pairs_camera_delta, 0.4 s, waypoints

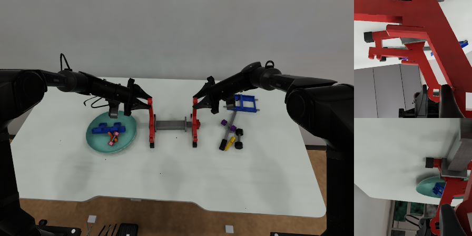R 71 -60 685, -76 32 57, 2 88 -47, 32. L -108 -58 685, 84 24 50, -2 -89 46, 32. Camera 658, 0 -58 -82

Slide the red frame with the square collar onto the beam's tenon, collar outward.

R: position x=-13 y=-1 z=+0 rotation rx=-0.3 ry=-0.2 rz=+0.9 grip=-32 | L: position x=+0 y=+0 z=+0 rotation rx=-0.1 ry=+0.0 rz=+0.0 grip=-32
